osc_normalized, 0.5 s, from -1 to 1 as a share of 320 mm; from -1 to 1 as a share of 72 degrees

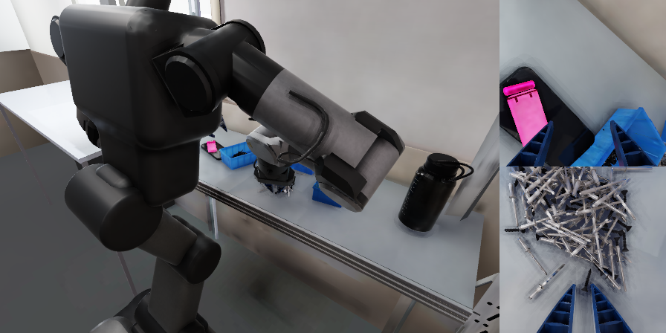R 271 -160 18, 39 17 -90, 42 -91 1, 15. L 362 188 88, 60 -11 -79, 49 -74 47, 56. Camera -315 -534 544, 65 54 -53, 64 -77 0

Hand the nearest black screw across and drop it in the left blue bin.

[0.001, 0.002, -0.009, 0.002, 0.004, -0.005, 1.00, 0.000, 0.000, 0.000, 0.000, 0.000, 0.000, -0.12]
